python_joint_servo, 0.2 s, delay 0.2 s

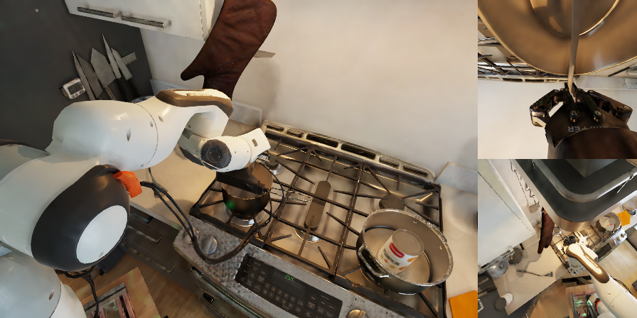R joints 5 8 25 -120 97 183 -101, 637 258 176, 67 39 -63, -51 86 -1, 14. Camera 214 -251 788, 40 59 -70, 82 -57 -1
arm.servo_j([0.086, 0.134, 0.444, -2.095, 1.688, 3.193, -1.766])
arm.gripper.move(0.014)

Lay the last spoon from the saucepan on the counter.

arm.servo_j([0.177, 0.066, 0.287, -2.206, 0.702, 3.095, -0.780])
arm.gripper.move(0.000)
